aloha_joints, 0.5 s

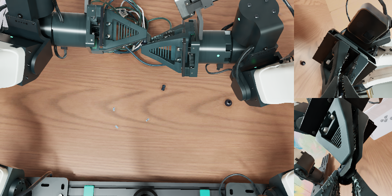R joints 21 95 27 60 -69 28, 251 1 188, 3 100 -4, 81 -5 -59, 14. L joints -16 87 35 30 72 -49, 269 17 204, 3 -99 -13, -34 -13 93, 6. Camera -8 -9 685, 32 2 -95, 3 -100 -1
[-0.271, 1.526, 0.610, 0.522, 1.264, -0.852, 0.06, 0.360, 1.665, 0.476, 1.047, -1.205, 0.496, 0.15]

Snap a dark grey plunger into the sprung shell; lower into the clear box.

[-0.265, 1.546, 0.610, 0.531, 1.270, -0.838, 0.00, 0.360, 1.666, 0.476, 1.049, -1.207, 0.494, 0.08]
